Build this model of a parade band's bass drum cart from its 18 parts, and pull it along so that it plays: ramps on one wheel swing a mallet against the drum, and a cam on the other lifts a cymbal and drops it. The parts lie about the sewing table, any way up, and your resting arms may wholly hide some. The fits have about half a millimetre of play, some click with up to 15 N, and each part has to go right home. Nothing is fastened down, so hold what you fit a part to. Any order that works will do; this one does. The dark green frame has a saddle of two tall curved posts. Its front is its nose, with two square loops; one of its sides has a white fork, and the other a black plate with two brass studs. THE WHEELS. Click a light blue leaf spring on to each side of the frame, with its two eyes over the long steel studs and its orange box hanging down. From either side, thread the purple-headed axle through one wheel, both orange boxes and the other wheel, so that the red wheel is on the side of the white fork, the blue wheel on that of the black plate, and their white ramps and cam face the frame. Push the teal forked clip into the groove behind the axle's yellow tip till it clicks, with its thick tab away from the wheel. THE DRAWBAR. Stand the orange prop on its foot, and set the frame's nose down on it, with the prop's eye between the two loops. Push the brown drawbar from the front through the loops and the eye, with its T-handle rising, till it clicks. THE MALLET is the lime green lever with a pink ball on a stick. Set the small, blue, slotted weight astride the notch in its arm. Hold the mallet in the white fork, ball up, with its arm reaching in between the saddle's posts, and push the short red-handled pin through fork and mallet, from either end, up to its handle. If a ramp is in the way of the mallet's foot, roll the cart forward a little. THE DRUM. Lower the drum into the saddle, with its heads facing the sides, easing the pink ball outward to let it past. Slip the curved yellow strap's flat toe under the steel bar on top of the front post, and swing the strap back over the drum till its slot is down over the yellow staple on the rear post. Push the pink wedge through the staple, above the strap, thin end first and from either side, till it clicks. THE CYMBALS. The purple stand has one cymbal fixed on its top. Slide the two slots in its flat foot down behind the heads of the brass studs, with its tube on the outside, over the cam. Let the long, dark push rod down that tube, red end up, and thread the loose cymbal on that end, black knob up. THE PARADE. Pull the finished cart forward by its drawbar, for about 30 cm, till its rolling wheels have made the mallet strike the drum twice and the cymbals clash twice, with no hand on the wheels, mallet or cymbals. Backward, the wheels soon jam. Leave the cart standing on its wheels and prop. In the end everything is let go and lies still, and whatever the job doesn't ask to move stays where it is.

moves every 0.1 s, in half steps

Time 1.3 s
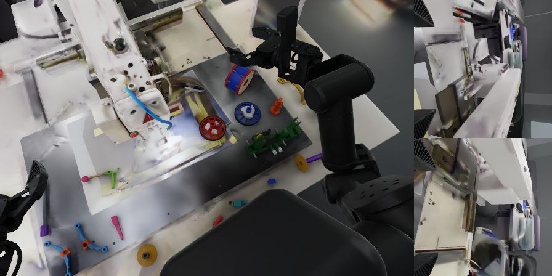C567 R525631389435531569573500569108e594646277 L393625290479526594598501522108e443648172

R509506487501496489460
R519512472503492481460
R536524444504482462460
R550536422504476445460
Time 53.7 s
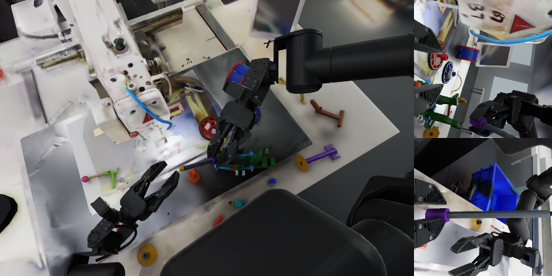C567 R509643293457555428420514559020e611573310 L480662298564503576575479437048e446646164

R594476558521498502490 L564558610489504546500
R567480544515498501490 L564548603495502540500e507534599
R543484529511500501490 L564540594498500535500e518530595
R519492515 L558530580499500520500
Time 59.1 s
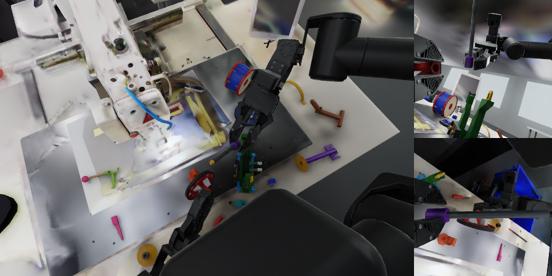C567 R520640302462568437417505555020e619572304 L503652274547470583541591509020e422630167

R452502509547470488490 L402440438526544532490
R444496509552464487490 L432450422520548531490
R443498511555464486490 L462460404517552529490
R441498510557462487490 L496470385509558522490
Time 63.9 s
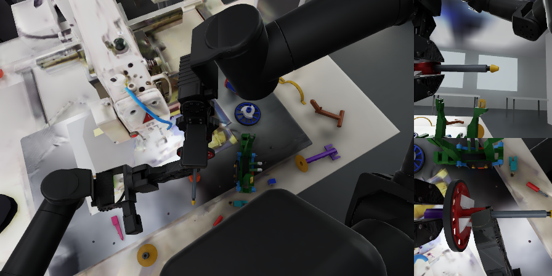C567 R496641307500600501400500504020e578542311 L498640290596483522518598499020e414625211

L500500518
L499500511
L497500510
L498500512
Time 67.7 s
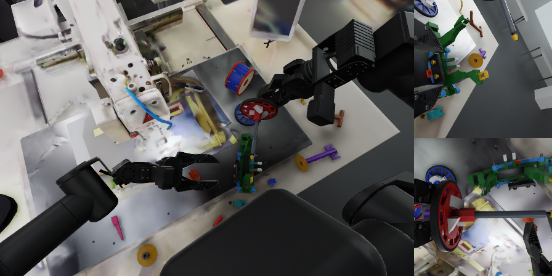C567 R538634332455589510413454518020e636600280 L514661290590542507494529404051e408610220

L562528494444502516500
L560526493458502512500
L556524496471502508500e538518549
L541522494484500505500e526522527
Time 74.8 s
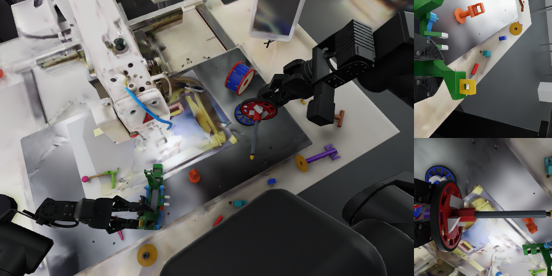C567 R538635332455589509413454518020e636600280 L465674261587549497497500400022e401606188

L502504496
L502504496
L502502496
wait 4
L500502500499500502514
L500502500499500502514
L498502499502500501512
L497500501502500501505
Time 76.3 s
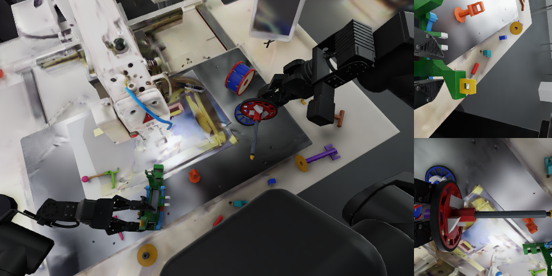C567 R538635332455589509413454518020e636600280 L465674261587550497496500400034e401605188

L479488501
L460476504
L445466505
L444444512508508506500
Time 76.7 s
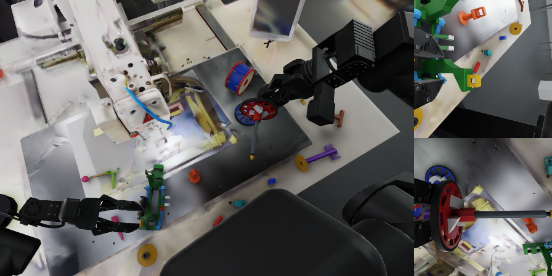C567 R538635332455589509413454518020e636600280 L457669260586550495495500400034e401603187

L452428514512518511500
L470398523524534519512
L482380527530544525512
L490366533535550527509
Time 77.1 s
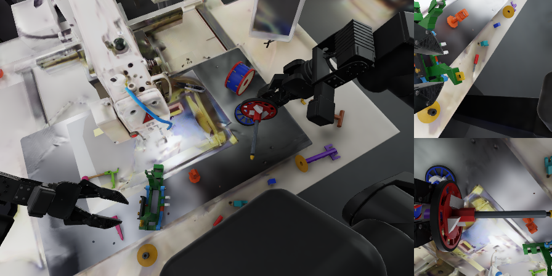C567 R538635332455589509413454518020e636600280 L450650263575564483469512406044e399597192

L491364531534552529500
L495366531536554530500
L500370531537554528500
L514404530536554530500
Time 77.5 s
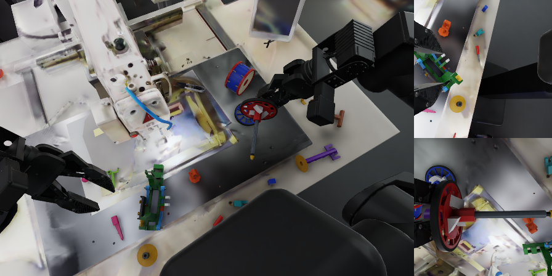C567 R538635332455589509413454518020e636600280 L448627267555580475437520425045e398590202

L528436528536554530500
L537504506534556531500
L541556490532556530500
L541598469530556529500e503498511
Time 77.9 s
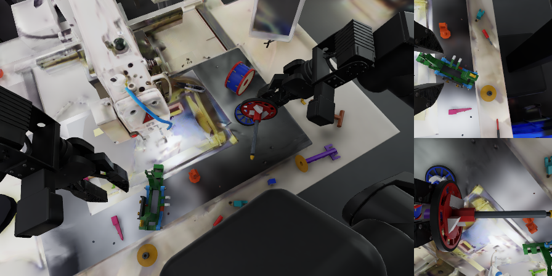C567 R538635332455589509413454518020e636600280 L456628269523596484407516466045e399583213

L537614459530554529500e500504500
L526610455525548526500
L527602457520544522500
L519574467511528513500
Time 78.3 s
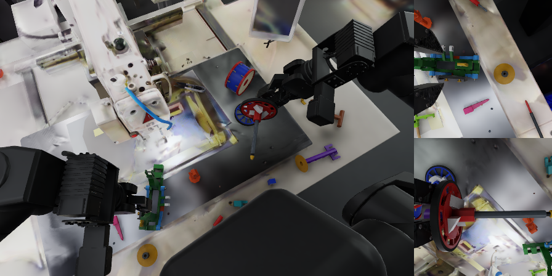C567 R538635332455589509413454518020e636600280 L460649263501600499400501498045e400586212

L516546477504516505500
L507520490502506501500e501494503
L506508492e501488503
hold
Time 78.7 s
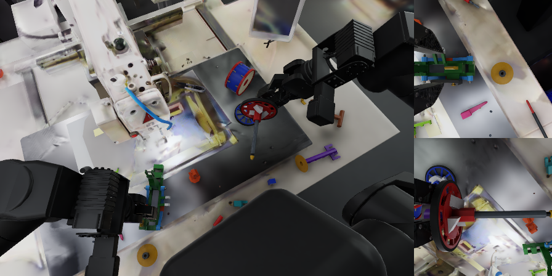C567 R538635332455589509413454518020e636600280 L461654261500600500400500503045e400587212

hold
hold
hold
L500508500500500500488
L500516500500500500488
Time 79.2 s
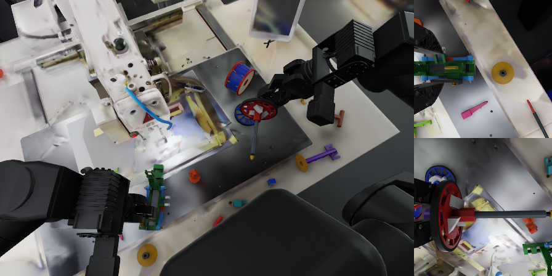C567 R538635332455589509413454518020e636600280 L461654261500600501400500503040e400587212

L501532498498500499491
L500546500
L501554498
L504556497
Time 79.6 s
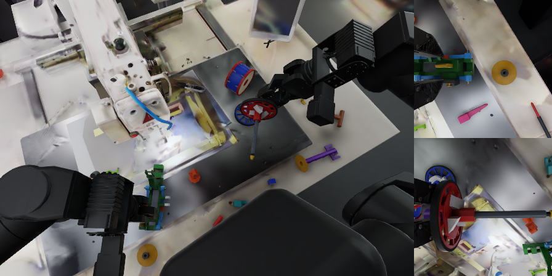C567 R538635332455589509413454518020e636600280 L461663262500600501400500503035e400591212

L505550496
L505546496500500500500
L502540496
L505536496
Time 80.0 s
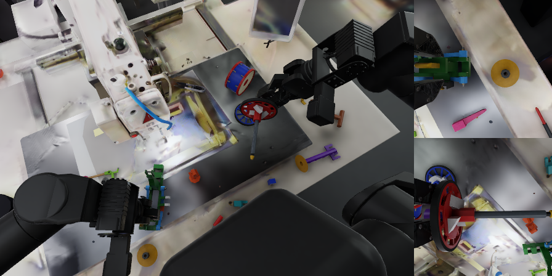C567 R538635332455589509413454518020e636600280 L461671262500600501400500503035e401595212

L504524497
L504516497
L503508499
L503504499
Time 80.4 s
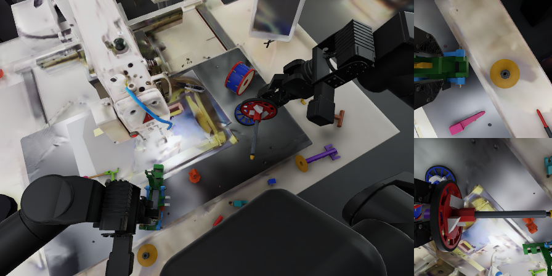C567 R538635332455589509413454518020e636600280 L461674261500600501400500502035e401596212

L503502499498502499465
L503502499498500499465
L503502499500500500475
L501502498500500500485
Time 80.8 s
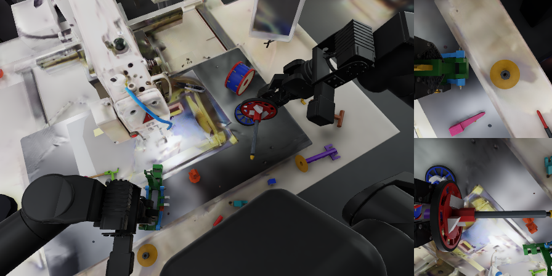C567 R538635332455589509413454518020e636600280 L461675261500600501400500502016e401596212

L501502498500500500485
L501500498500500500485
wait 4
R499484488501506494490 L500490500
R498468478501512489490 L500478500
R493436453498522478490 L502458510506504497490
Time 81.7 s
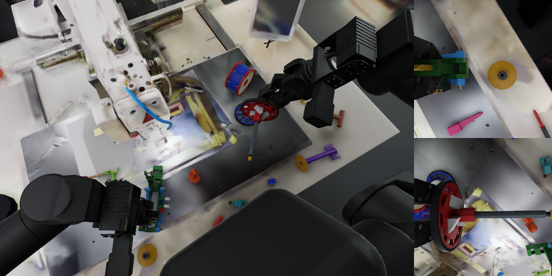C567 R539632330459591511412458523020e636599281 L462674260500600500400500503016e401596212

R491416439493532469490 L505442521514508494490
R485420425491538461490 L513438540531516484490
R489436422486542457490 L522442554541526478490
R493460418478546455490 L521444563545534478490
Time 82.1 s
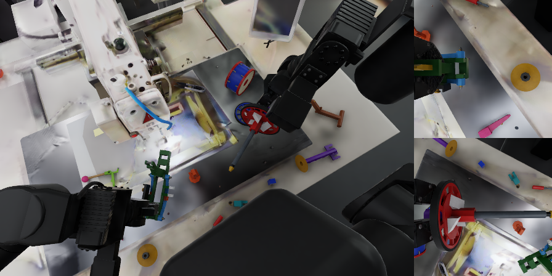C567 R536618312490599504418489556020e627566294 L465662268515597520402511519016e399592206

R491476426479546458490 L529446565546542477490
R491490435473546461490 L529442569541548481490
R489494438469546464490 L530440572536552487490
R488498444462548469490 L535436581531558493490e512516556
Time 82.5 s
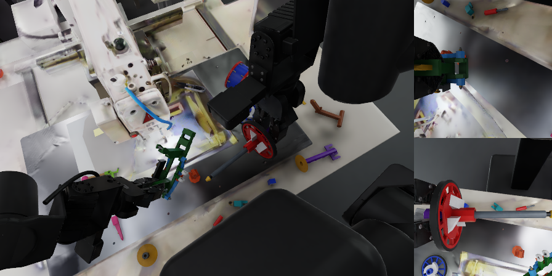C567 R535615297515597481444524579020e604539300 L472652281537586535419512557016e399592206

R487498446460548473490 L540432584525560499490e519510580
R488500449456550477490 L544426588518556505490
R488498449453548482490e459500517 L543426590511554513490
R488500453453550487490e485508512 L533438571507538513490
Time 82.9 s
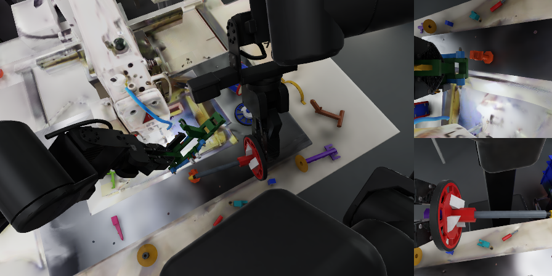C567 R533615287517584449474554580020e593537304 L479642296546585527444504583016e404591223

R491498457454552489490 L524456549503524511490e523430559
R491500457451550495490 L509476525502512505490e510448523
R490500454449550498490 L502486514
R491500452449552503490e556536497 L499494506
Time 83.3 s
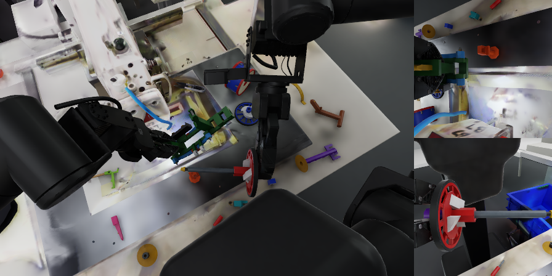C567 R531614275493557418505582557020e599546307 L482637301545587522454501589016e407582230

R491498452449552507490e573538486 L500492504
R492500451453552512490 L500492504
R491500444453550516490 L502492505e499478497
R492508442452550523490 L501494503e497476496
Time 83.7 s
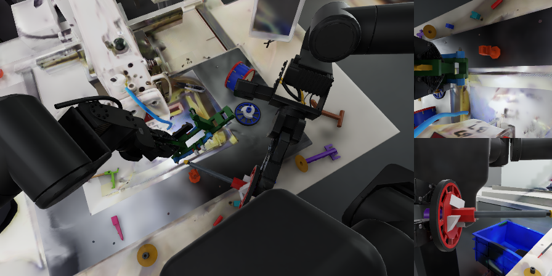C567 R528615265457526413511597523020e617562301 L482637302545586523454501589016e407581230

R490516441452550527490 L496496503
R489536443457550532490
R487552446459550535490
R487578448462550539490e530726265
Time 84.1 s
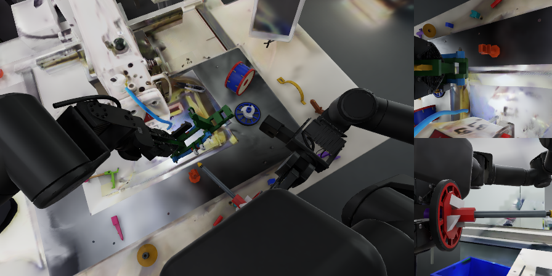C567 R527626255428492431493600496020e636603274 L482636302545586523454500589016e406580230

R486594450465548538490
R481580467471538530490
R477564488477530522490 Le499484497
R473536522489516512490e478530482 Le499484497
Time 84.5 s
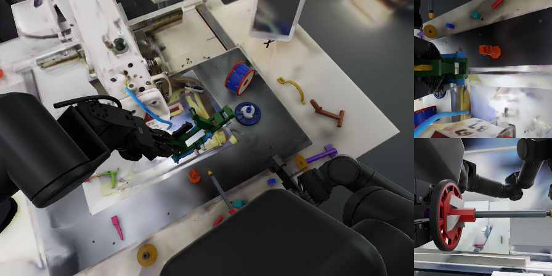C567 R523643250417468453473595484020e631627242 L482636302545586523454500589016e406578230

R469514542495506506490e482526534
R469502556
R467498555
R476496542
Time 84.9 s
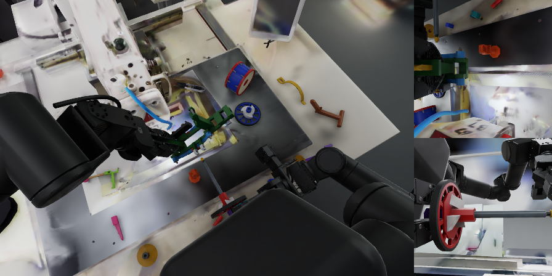C567 R517644260417467455471594484020e628631249 L482636302545586523454500589016e406578230

R484496530
R493496514e501496523
R495496504e506492514
hold
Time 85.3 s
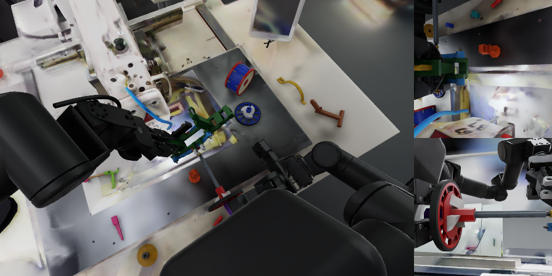C567 R516644263417467455471594484020e627632253 L482636302545586523454500589016e406577230

hold
hold
hold
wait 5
R498502499500502500490
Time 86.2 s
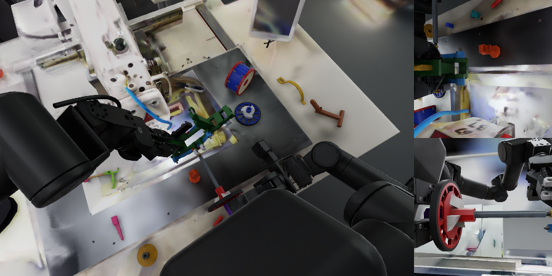C567 R516644263417466455470594484020e627632253 L482636302545586523454500589016e406577229

R496502498500504500490
R498504499
R498504504
R495502509
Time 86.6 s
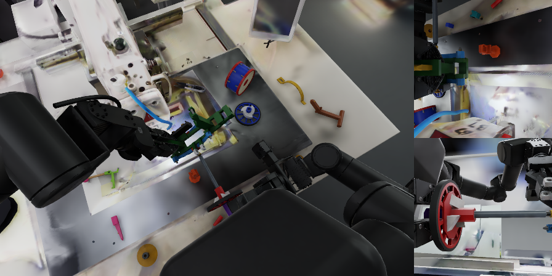C567 R515644263417466456470594484020e627632253 L482636302545586523454500589016e406577229

R494502512
R493502514
R493502514e500498518
R493502514e500496518
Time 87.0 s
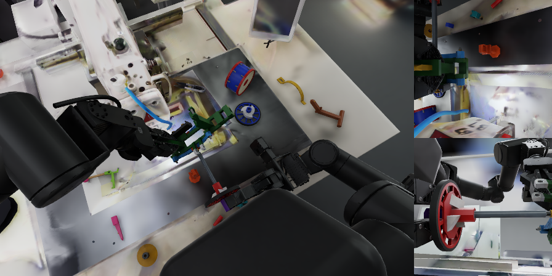C567 R514644265417466456470594484020e626633255 L482636302545586523454500589016e406577229

R494504512
R491504518
R491502522
R487502529
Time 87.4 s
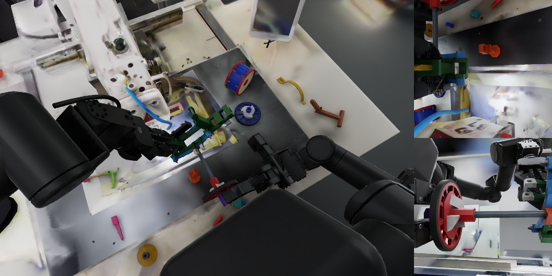C567 R512644268417466456470594484020e624633258 L482636302545586523454500589016e406577229

R482502534
R475500548
R472500553
R480500539e485500537
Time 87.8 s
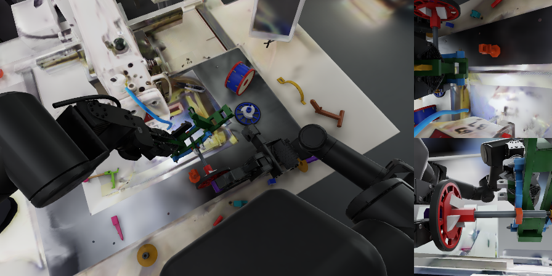C567 R508644277417466456470594484020e619636266 L482636302545586523454500589016e406577229

R483502532e489496535
R486502531
R486500531
R487502525
